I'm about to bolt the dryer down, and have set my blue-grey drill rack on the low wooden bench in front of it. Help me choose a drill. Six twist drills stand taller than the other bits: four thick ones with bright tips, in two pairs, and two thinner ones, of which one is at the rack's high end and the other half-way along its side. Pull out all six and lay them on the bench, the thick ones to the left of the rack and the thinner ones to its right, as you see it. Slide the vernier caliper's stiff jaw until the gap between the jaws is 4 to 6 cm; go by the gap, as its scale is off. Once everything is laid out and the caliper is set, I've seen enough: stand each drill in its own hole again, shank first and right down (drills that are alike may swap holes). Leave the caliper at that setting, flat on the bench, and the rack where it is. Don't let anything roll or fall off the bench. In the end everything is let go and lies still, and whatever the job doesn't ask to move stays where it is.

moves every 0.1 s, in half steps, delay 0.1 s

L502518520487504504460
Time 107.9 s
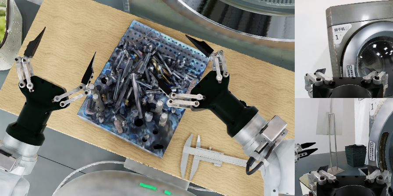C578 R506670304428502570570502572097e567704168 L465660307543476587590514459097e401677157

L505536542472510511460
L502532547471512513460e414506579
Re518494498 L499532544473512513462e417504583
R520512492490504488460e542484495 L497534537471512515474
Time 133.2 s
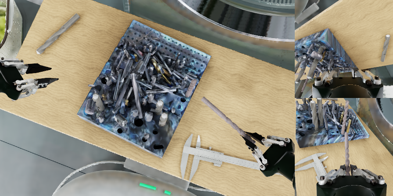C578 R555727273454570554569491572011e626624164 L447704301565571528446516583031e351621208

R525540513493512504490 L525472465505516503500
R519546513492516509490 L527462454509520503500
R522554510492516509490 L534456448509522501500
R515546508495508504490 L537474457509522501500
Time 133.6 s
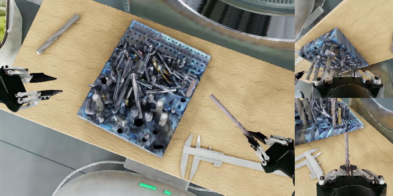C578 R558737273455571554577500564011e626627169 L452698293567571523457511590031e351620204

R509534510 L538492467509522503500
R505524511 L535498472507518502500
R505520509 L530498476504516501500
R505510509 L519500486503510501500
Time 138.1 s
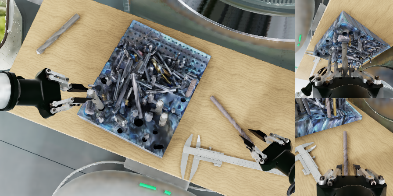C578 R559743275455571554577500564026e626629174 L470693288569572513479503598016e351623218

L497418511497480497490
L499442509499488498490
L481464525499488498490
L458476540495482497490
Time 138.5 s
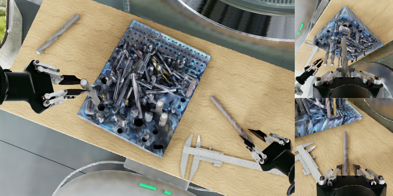C578 R559743275455571554577500564026e626629174 L468682290568572517469507595016e351624214

L446476555492476496490e500484479
L468482537497486497490e500476492
L462496539497484499490
L453504544492478496490
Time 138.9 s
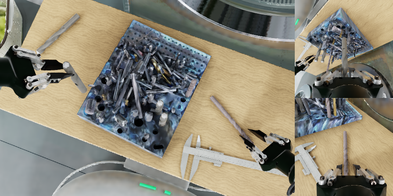C578 R559743275455571554577500564026e626629174 L460679298567571522457512590016e351622211

L450504547492476496490
L472502525464454486490e499484498
L492498509437430473490e499454504
L497500503426420471490
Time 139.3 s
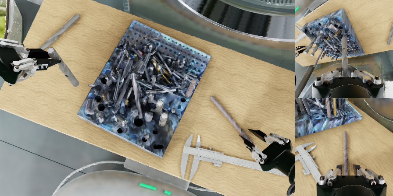C578 R559743275455571554577500564026e626629174 L454680304566570527436535568016e351620210

L494502502417412469490e502466506
R503472497508490491500 L495504497408404466490e501478504
R506444492515480481500 L494504495400396462490
R494432495516482483500 L495508489403402463490
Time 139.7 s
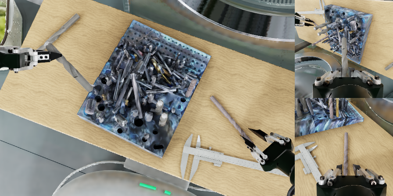C578 R560738274456571555571490570026e626628171 L454679306567568529426566514016e351615210

R478432503512486486500 L493510483406410468490
R469430508512486486500 L493510483416420472490e499526498
R477450507508490491500 L496504489446450481490e498544494
R471458507506490494500 L505498496468466485490
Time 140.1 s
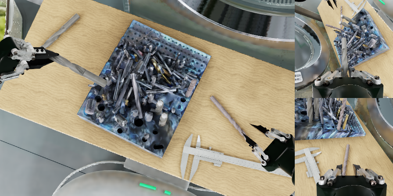C578 R555726275458571556563479575026e626624166 L453681303565571526449567446016e351615210

R464454513509488489500 L501496504463456482490
R451442517512484486500 L500498500457452482490
R462458512508488491500 L500498500471468488490e499520498
R462456514510488491500 L500496500466464485490e499522498
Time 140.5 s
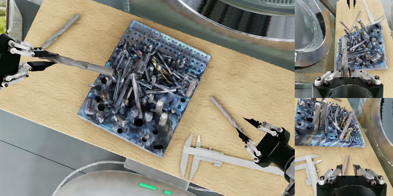C578 R548717278459571557554469578026e626623168 L453681303565571527476553419016e351618210

R461452516512484484500 L504494501451446478490
R455450516512484486500 L499498504456450480490
R473474506520464471500e500504513 L490524514476466489490
R489492499531442453500e501502502 L477550522487472493490
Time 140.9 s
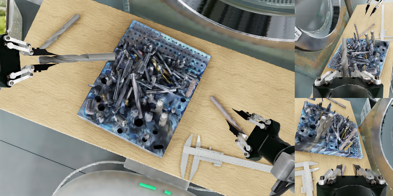C578 R542709281461571558534452581026e626622171 L453683303565570529510529405016e351620210

R497500499525452461500 L478550517491478497490
R499502496523458466500 L478552515492480496490
R499504496526452463500 L477556522494480495490
R498506494525450461500 L473566521491480497490e500510506
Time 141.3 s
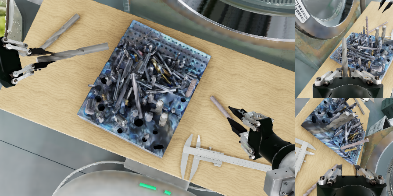C578 R542709281461570559487432572026e626622172 L448694307562570535526523406016e351620210

R501506496515470474500 L483542514495486497490e500512506
R503506497515470474500 L483540518494486495490
R501504497522456464500 L480550523494482494490
R501504497527450458500 L472566523492478496490
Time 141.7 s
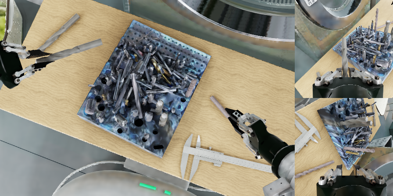C578 R542709281460571559452430552026e626621172 L444704311560570539538518409016e351620212

R503506497515470474500 L481542512495486497490
R503506497515470474500 L483542514495486497490
R504504499524456463500e499506496 L480552523494482495490
R502504499527452458500e501508496 L473566521492480494490
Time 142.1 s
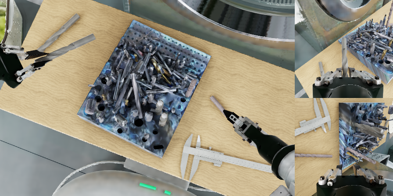C578 R542709280460571559424439522026e626620173 L441715314557570543549513414016e351620216

R504504499515472474500 L479542515495486497490
R501502497516470476500 L478544515495486497490
R501504497524456463500 L480552523496482495490
R506506498527452458500 L469568522492478496490
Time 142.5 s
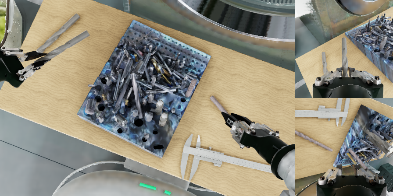C578 R542709281461570560409459489026e626620173 L437725318554570547559508420016e352620222

R501504497516470476500 L479544513495486497490
R485482505508484485500 L485542511494484495490
R469460514509484482500 L490550514494478494490
R457452516512484484500 L488554508494480495490
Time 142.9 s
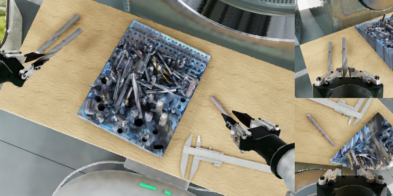C578 R540706282462571560408476470026e626619176 L433735321550570551570502429016e353620230

R455462518510484486500 L492542502497490497490
R456472520508484487500 L496534501
R459476523508486487500 L497528503
R466482517507490489500 L497522503
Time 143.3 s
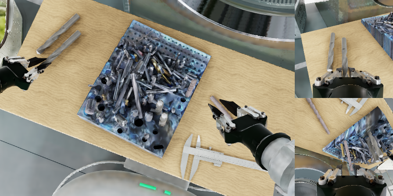C578 R532699286463570561410487459026e626617184 L433742321549570552573500432016e355620238

R478490509504494492500e496504526 L499512503
R488504508502494493500 L496508501501500502516
R492516509504492492500 L496504501501500502517
R497520511504492492500 L496504499500500500514
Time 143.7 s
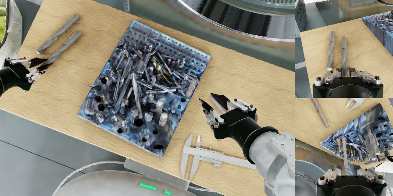C578 R528698289463570562411494454026e625617191 L433744321548570552573500432027e356621240

R498522507502494493500
R500518506502496493500
R497518505502496493500
R498518507503496495500
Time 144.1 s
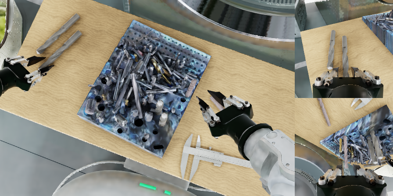C578 R527701290464570562413500450026e624617194 L432744321549570552573500432031e356621240

R500516506
R503512501
R504508499
R504506499
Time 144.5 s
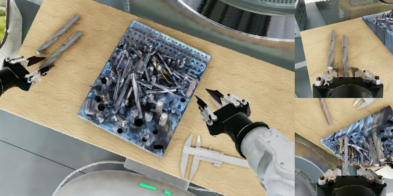C578 R527702291464570562414501449026e624617196 L432744321549570552573500432031e356621240

R504506499
R504506499
R502504499
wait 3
R497512509
R491524519499500498500
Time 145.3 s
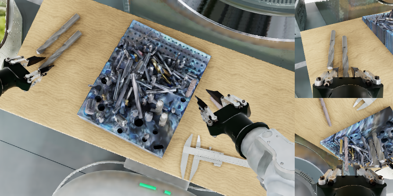C578 R527704291464570562414501450026e624618197 L432744321549570552573500432031e356621240

R486528523
R485522519
R488518516
R492514513
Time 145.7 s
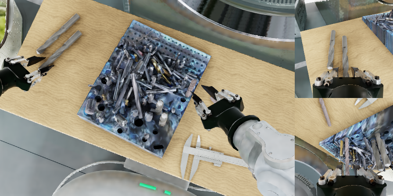C578 R525709295465571561414501449026e622619203 L432744321549570552573500432031e356621240

R492510513
R493510511
R493508511
R493508511
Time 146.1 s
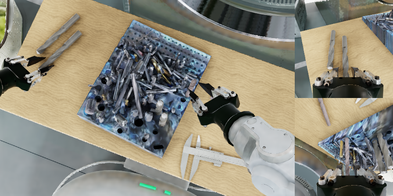C578 R524711297465571561414501449026e621621207 L432744321549570552573500432031e356621240

R493508511
R495504506500498500473
R497500503500498500473
R499498503502500499483
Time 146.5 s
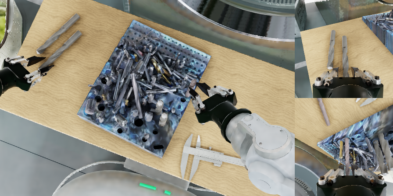C578 R523712298464571561414501449011e620621208 L432744321549570552573500432031e356621240

R501498502502500499489
R498498501500500500489
R498498501500500500489
hold
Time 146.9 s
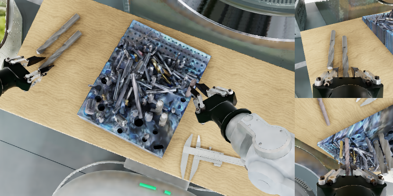C578 R523712298465571561414501449011e620621208 L432744321549570552573500432031e356621240

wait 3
R500472500
R500448500
R499426504
R498424501
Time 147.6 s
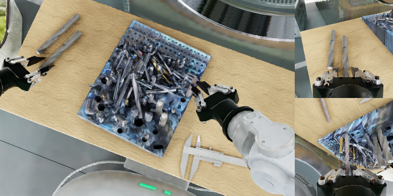C578 R523705298465571561414501449011e621618206 L432744321549570552573500432031e356621240

R499428503
R501430502 L499486498504508505500
R502426499 L499474496507518508500
R500420500 L501462502508520506500
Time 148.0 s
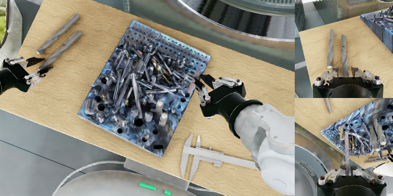C578 R523691298465571561414501449011e622612203 L432743320549571550568504427031e355620237

R499444503 L502470506508512504500
R527472494498506507490 L506456498508514506500
R555490481492514515490 L512436486511522507500
R562490485492516515490 L514432491512520505500e487510431
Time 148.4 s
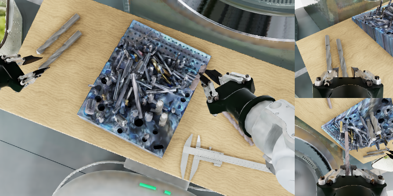C578 R528683297464571561412496452011e623610195 L432735318552571547557511419031e353621229

R558514484492514513490 L522442485510518505500e491512444
R558534484492514513490 L532448475510520505500
R566548482490516514490 L538446474510522505500
R546532488493512511490 L526460483508514504500
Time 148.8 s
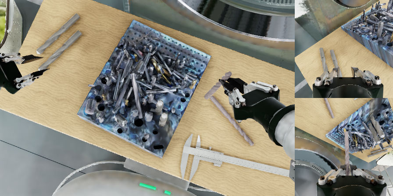C578 R538687293462571560409485461011e626614183 L436725313555571544544519412031e351621219

R546532488493512511490 L522466485508514504500
R552538484493512513490 L523466478508518506500
R567548481490516514490 L525460480510520505500
R548534487493512511490 L519472486508514504500
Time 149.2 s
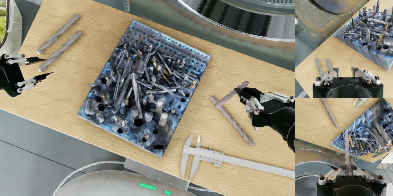C578 R547694290461571559408476468011e626617174 L440718309558571540533525409031e351621215

R547534490493512511490 L509486495526532515500
R552540484490516516490 L504496499545554530500
R556540485490516514490 L502498499540548527500
R531522490475542535490 L504494501547558531500
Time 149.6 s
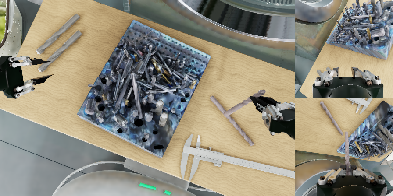C578 R556701287460570559408466478011e626619168 L441717309558571540500549413031e351620214

R511508496459570557490 L503494503561572540500
R504502499455578562490 L505496503564578543500
R503500501457578564490 L504496501564578543500e500510494
R502502499455578564490 L504494501564578543500e499514490
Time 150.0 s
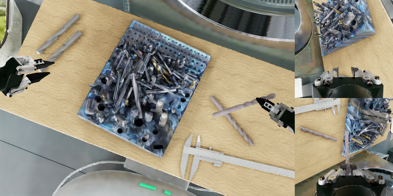C578 R557702287460571558438432540011e626620166 L441717310558571540441570461031e351619215

R504502499455578562490 L504494501563576541500
R503500501456578562490 L508494500563578541500
R502500499456578562490e500518494 L505496496563578541500
R499502498458574559490e500520494 L531486484542558527500
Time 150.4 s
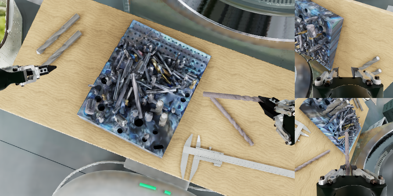C578 R557702287460572557508441580011e626621166 L441717310558571540419547534031e351620214

R501496502462570558490 L554476473521536512500
R501494504476546539490 L553474475509522503500
R511522501487524519490 L550476474507518502500
R515546502490516514490 L558474469510522505500
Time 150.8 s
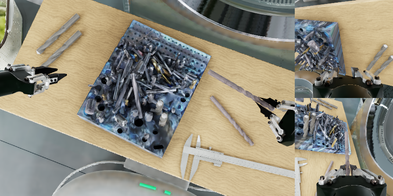C578 R557702288459571558551465579011e626624166 L449713306560571536424538553031e351620216

R514560498488514514490 L567470466512524505500e501510510
R515566500488514514490 L567470466512524505500e500510513
R516574499488516514490 L566470465512524505500
R518576498489514512490 L566470465512524505500
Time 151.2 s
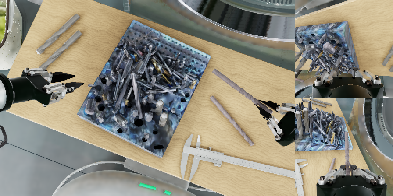C578 R559712288458571557560475576011e626625168 L460709300562572531431531566031e351621218

R516576497489514512490 L567468466514524504500
R516576499488516514490 L567468466513524502500
R516576497488514514490 L565468465511524503500
R515566500489514512490 L563468468514524504500
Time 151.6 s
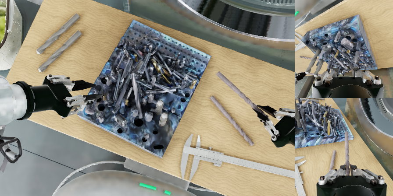C578 R562728288456571555571489570011e626630173 L474704292565572526444522580031e352621226

R510560499487514512490e497530516 L567466466514524504500
R504554499488514514490e496532514 L565468465513524502500
R505542503494508508490 L563482474513524502500
R504530505 L553498483511520503500
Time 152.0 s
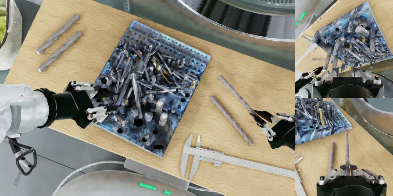C578 R563739288455571554577500564011e626634176 L487699286566572522457513589031e355621236

R503528501 L546504486509518501500
R501526497 L534506487507514502500
R501518497 L521504493504508501500
R501510497499502498516 L514508498506510500500
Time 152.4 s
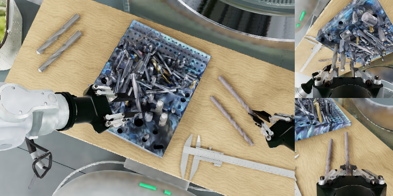C578 R564743288455571554576500564011e625636178 L494700283568571519466508594031e358621247

R501504497500502500516 L509514501507510502500
R498504494498500501514 L509514501504510501500
R498504494498500501505 L509512501504510501500
R501504496 L507514502504510501500
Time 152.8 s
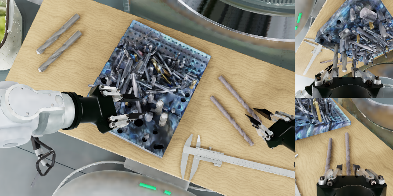C578 R564743288455571554577500564026e625636178 L496702284568571517473503596031e360621250

L509512501504510501500
L507510502503508501500
L504504501
hold
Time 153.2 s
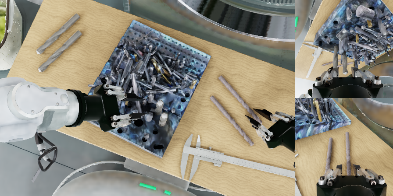C578 R564743288455571554577500564026e625636178 L497704284569571515478501598031e361621253

hold
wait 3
L511512503502500499493
L521522506502500499493
L522528504500500500494
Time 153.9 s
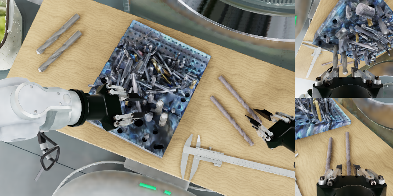C578 R564743288455571554577500564026e625636178 L500706284569571515479500598026e363621256

L521524506
L516520505
L512516505
L509514503
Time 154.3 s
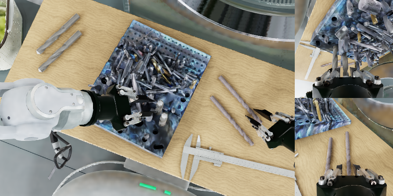C578 R564743288455571554577500564026e625636178 L503710285569571515479500598024e367622263

L509512503
L509510503
L509512503e518492524
L509510503e517492522
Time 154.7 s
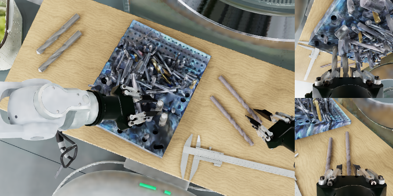C578 R564743288455571554577500564026e625636178 L505712285569571515479500598024e370622266

L504504505501498502477
L501500504501498502477
L501498502500500500486
L501498502500500500485
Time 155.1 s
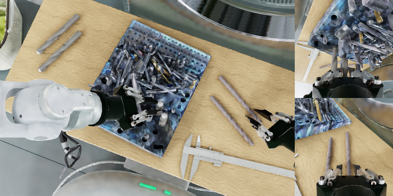C578 R564743288455571554577500564026e625636178 L506713286569571515478500598016e372621268

L501498502500500500485
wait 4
L501476502
L501454502
L504430499
